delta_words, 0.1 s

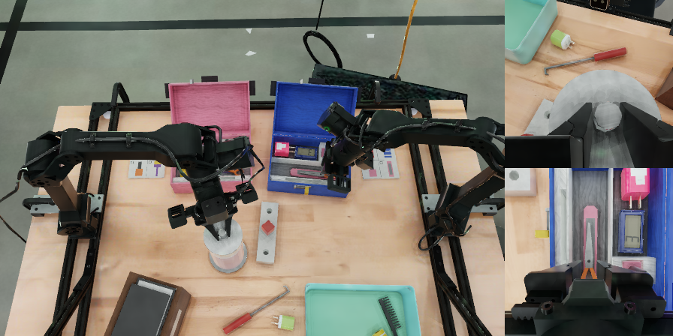R 172 954 439, -36 93 3, 10 1 99, 16. L -75 834 233, 22 77 -60, -94 1 -34, 17. Camera 1033, -1 91 42, 100 1 0

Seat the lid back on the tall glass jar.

R close 1 L tipaway 0 open 13
